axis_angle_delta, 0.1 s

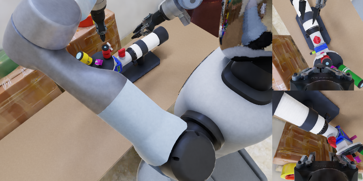R 485 -148 712, 54 44 -72, -56 83 9, 37. L 522 -6 757, 5 -6 -100, -86 50 -7, 0. Camera -15 357 1415, 36 -37 -86, -72 -70 0

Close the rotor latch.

right position: 0.1 -0.2 0.1; rotation: 0.68 -0.51 -0.52 0.2; gripper: 3.7
left position: -0.1 -0.2 -0.3; rotation: -0.82 0.52 0.23 0.5
